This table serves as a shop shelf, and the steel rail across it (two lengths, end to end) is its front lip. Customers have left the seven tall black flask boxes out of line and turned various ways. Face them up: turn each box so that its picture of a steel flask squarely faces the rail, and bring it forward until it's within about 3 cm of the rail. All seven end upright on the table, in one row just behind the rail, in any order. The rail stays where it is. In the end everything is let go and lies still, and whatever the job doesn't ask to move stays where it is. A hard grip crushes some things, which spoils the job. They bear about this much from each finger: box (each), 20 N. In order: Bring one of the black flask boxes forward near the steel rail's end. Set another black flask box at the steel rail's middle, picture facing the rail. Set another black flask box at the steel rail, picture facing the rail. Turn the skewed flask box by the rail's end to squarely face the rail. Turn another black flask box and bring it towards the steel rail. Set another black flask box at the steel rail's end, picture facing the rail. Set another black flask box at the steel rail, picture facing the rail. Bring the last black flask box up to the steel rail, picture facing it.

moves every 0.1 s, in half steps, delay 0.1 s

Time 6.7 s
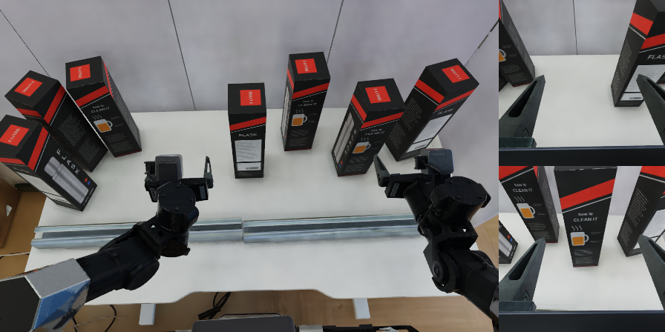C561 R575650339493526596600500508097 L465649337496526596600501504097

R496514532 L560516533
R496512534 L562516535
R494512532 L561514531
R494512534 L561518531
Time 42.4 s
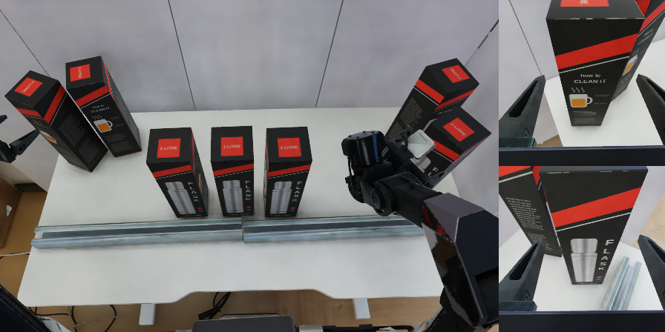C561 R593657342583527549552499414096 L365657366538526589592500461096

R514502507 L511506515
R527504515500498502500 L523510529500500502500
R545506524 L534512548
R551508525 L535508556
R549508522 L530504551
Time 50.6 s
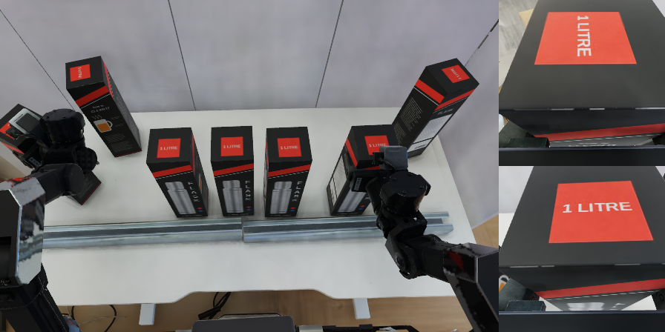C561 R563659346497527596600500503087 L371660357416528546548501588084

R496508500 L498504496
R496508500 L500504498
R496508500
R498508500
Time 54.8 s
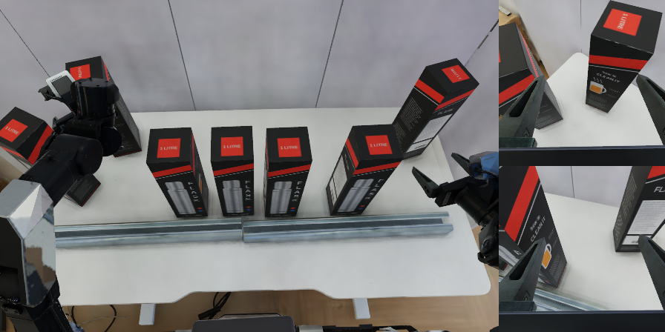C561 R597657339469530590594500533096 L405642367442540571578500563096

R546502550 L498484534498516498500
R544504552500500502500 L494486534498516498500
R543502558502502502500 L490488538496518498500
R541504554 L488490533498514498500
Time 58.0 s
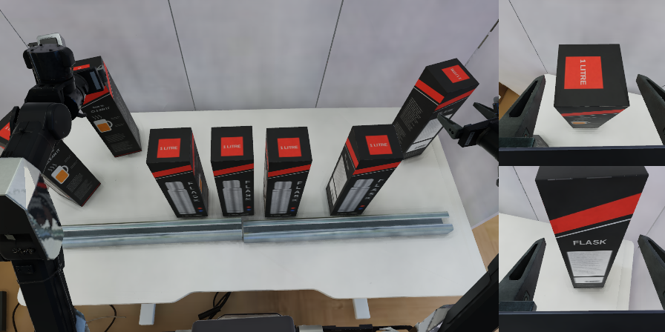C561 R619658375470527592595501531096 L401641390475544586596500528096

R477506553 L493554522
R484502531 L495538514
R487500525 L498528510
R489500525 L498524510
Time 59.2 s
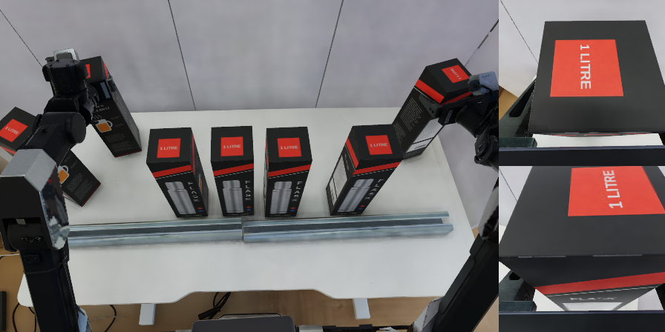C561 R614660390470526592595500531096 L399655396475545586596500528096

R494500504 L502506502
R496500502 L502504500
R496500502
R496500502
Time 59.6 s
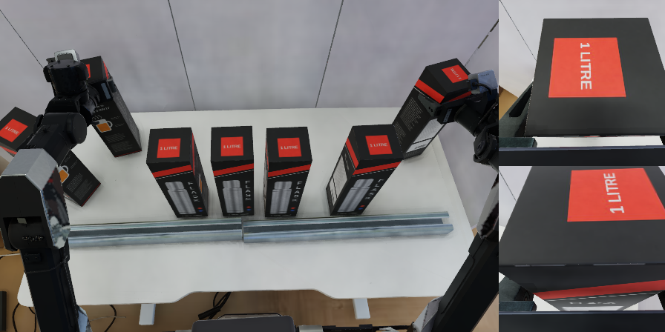C561 R614660391470526592595500531096 L399656396475545586596500528096

R496500500
R496500500
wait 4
R500498500500500500494 L500500500500502500494
R500498500500500500494 L500500500500502500494
R500500500500500500488 L500500500500500500488
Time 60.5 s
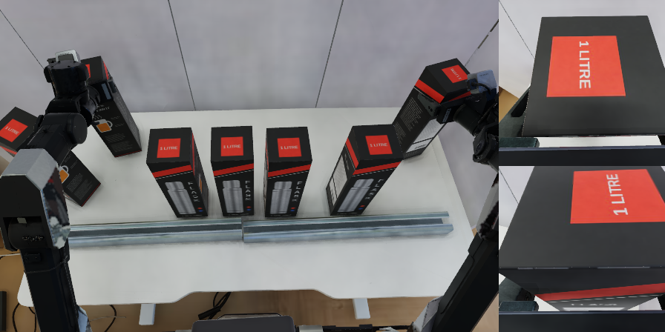C561 R613660391469526592595500532093 L399657396475545586596500528093

R500500500500500500488 L498500500500500500488
R500500500500500500488 L500500500500500500488
R500500500500500500488 L498500500500500500488
R500500500500500500494 L500500500500500500494
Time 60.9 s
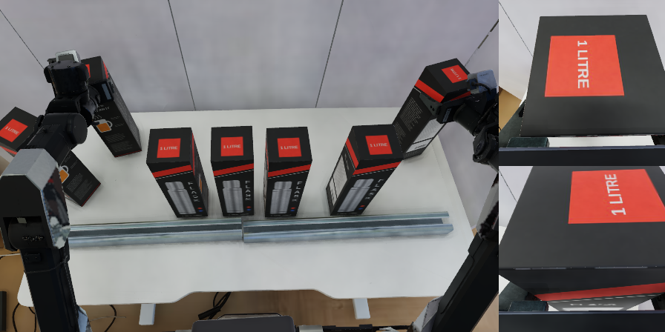C561 R613660391470526592595500531084 L399657396475545586596500527084

R500500500500500500494 L498500500500500500494
R500472500500500500494 L498472500500500500494
R500444500500500500504 L498444500500500500504
R498450500 L498450500
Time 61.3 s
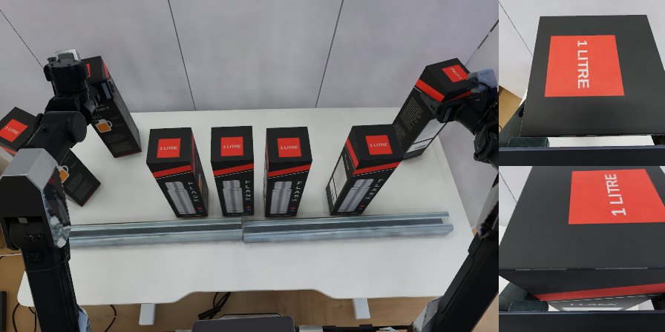C561 R614660391470529591595502531084 L399656396476548584596501527084

R498456500508500496500 L500456504508500500500
R500460502510500494500 L500460504510500500500
R500460500510500494500 L500462504510500500500
R500458500510500496500 L500460504512500501500
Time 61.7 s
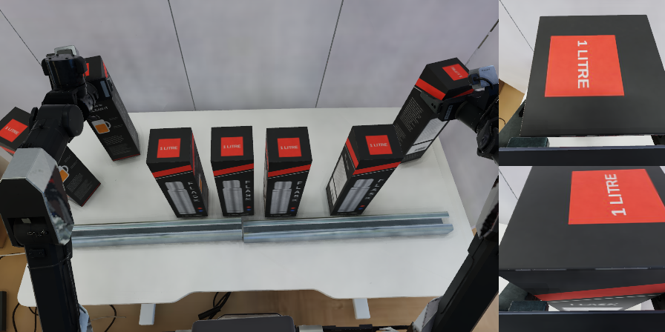C561 R613659391470531590595504531084 L399656396476551583596502527084

R500458502510500496500 L500460502512500501500
R500464502510500496500 L500464500510500500500
R500478500506500496500 L500476500
R500494500 L500488502
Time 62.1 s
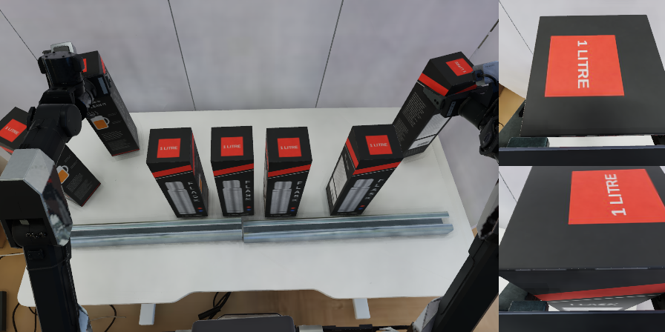C561 R613654391470528591595501531084 L399652396476547585596501527084

hold
hold
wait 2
R497502474500512500500 L511500473500488500500
R494502450500522500500 L523498445500474500500
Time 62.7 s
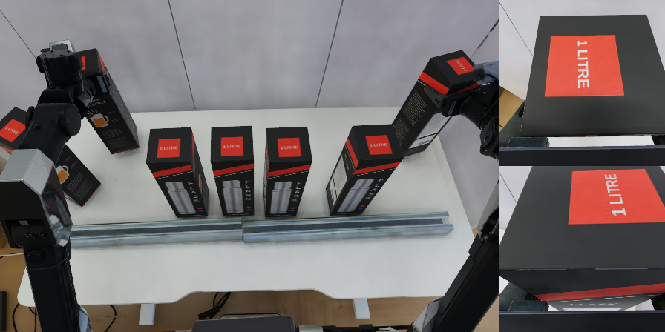C561 R614654391472528592596500529084 L399651396474546585596501529084

R490496449500518502500 L533496448498482500500
R488490451502516500500 L539490448500486500500
R493494448502522498500 L527492435502476500500
R490500449500520500500 L521498435498480500500
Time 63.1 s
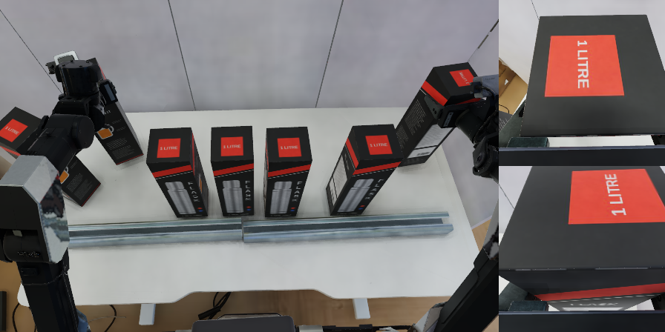C561 R613654381486528595599500514084 L403650385459546579589501545084

R488498449500518500500 L525500437498482500500
R491498447502522500500 L519502429498478500500
R490500449502520500500 L517504433496482500500
R490502449502520500500 L515508433498482500500
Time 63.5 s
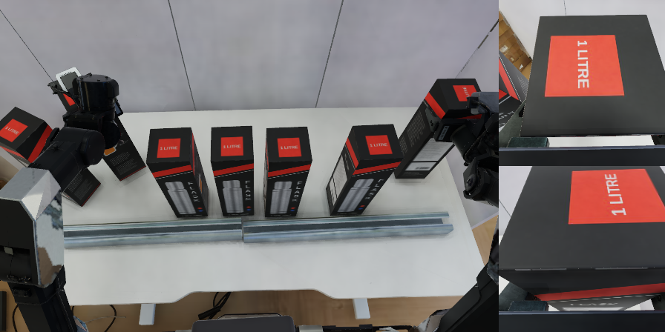C561 R612655372501528596600500499084 L406650372447546572581501559084

R491504447500524500500 L512508426498480502500
R490504451500520500500 L511512432496482502500
R488504455502516500500 L513514437496484502500
R492506460502518500500 L513514443496484502500
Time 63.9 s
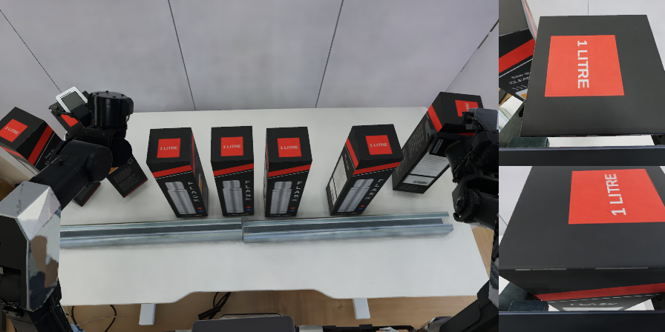C561 R610656362516529594599500483084 L407650359438545564572500570084

R494508464500516500500 L513516447494486502500
R493506470502512500500 L510512458496488502500
R497500480502508498500 L507510470496494504500
R497500484502506498500 L505510476496494504500
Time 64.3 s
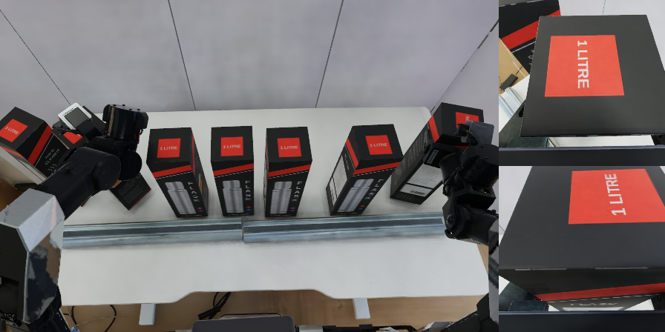C561 R609658356525529592596499474084 L409652351433546558565499576084

R499502484502508500500 L505510474496492502500
R499502486502506500500 L505510478494494504500
R498506492 L503512488496498504500
R500510496 L500518494
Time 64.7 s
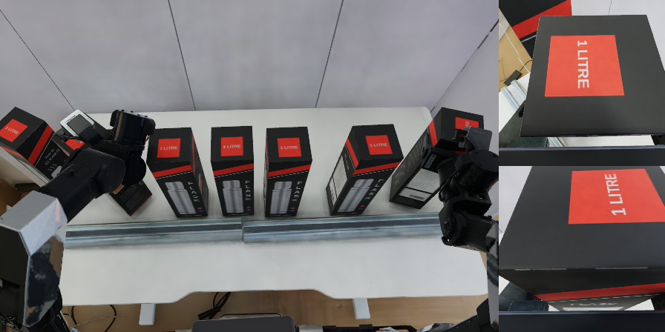C561 R609658353529528591595499470084 L410653347430546555562499579084

R502514498 L500522494
R502520500 L498522494496500504500
R502518500 L500518496
R502510500 L498512494
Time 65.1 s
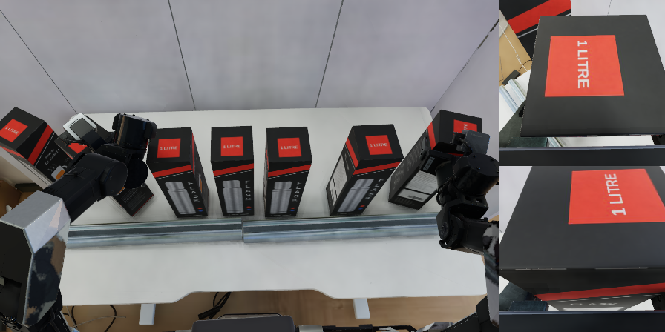C561 R609660353529527592595499470084 L410655347431546556562499579084

R502510500 L498508494
R502510500 L498508494
R502510500 L500506494
R502510500 L498506494
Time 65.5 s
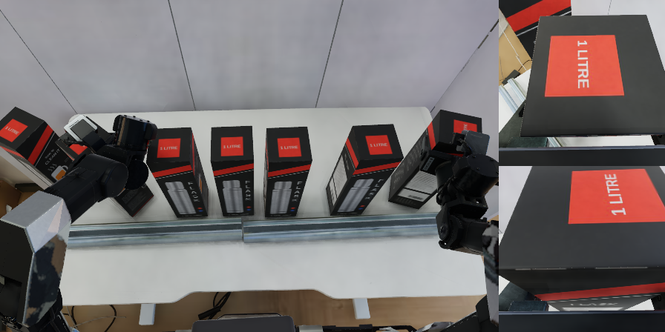C561 R609660353529527592595499470084 L410656347430546555562499579084

R502508498 L500506496
R500508498 L500504498
R500508498
R500508498
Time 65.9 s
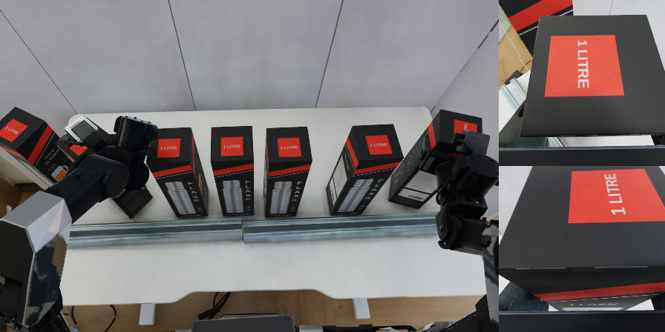C561 R609660353529526592595500470084 L410656347430546555562500579084

R500508498
R500506500
R500506500
R500506498
R500504498
hold
R500502500498500502514 L500500500500500500514
R500504500498500502514 L500500500500500500514
R500502500498500500509 L502506500498500498508
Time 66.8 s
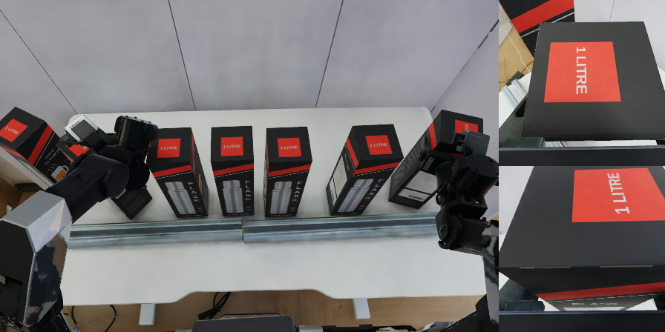C561 R609660353529527592595500470091 L410655347429544555561500579092

L502512498
L500510500
L500510500
R496500490 L504498496
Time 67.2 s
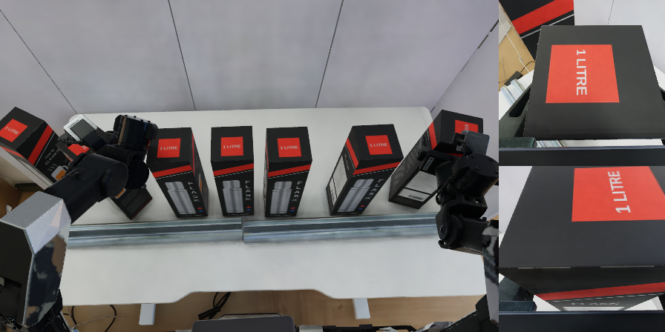C561 R609660353529527592595500470096 L410655347429545555561500579096

R493498480 L508484494
R486492457 L516462491
R479492439 L523444485
R475490429 L525434483
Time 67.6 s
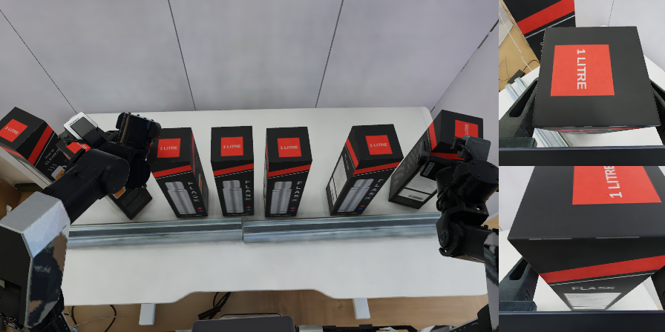C561 R607659348530527592595499469096 L412651345429546554561501579096

R476490427 L525432483
R482494451 L517454489
R489498473498500502500 L510472494500516498500
R495502486492500504500 L506480494496530498500
